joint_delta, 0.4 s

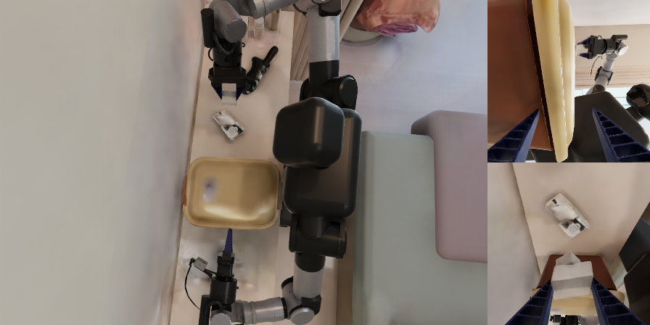R joints 41 -122 -67 -109 -139 78 25, 300 -215 258, -2 34 -94, -99 -12 -3, 50. L joints 3 49 22 -91 140 102 85, 241 240 194, 7 -100 0, 0 0 100, 74. Camera 200 178 1227, 2 -17 -98, -99 -13 0

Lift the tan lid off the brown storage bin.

R500500500500500500500458 L503510515477516489470476
